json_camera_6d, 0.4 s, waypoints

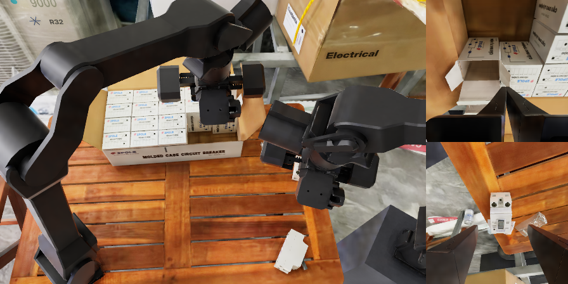R 183 39 621, 9 20 98, -96 -24 13, 54. L -6 -93 647, -4 19 98, -100 6 -5, 0. Camera 636, 1 -51 -86
{"right": {"position": [0.183, 0.039, 0.621], "rotation": [-0.258, 0.951, -0.170, -0.962, -0.237, 0.134], "gripper": 0.054}, "left": {"position": [-0.006, -0.093, 0.647], "rotation": [0.066, 0.980, -0.189, -0.997, 0.058, -0.049], "gripper": 0.000}}

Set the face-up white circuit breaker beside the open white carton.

{"right": {"position": [0.183, 0.039, 0.621], "rotation": [-0.258, 0.951, -0.169, -0.962, -0.237, 0.133], "gripper": 0.055}, "left": {"position": [-0.037, -0.072, 0.579], "rotation": [0.066, 0.981, -0.182, -0.997, 0.059, -0.047], "gripper": 0.046}}
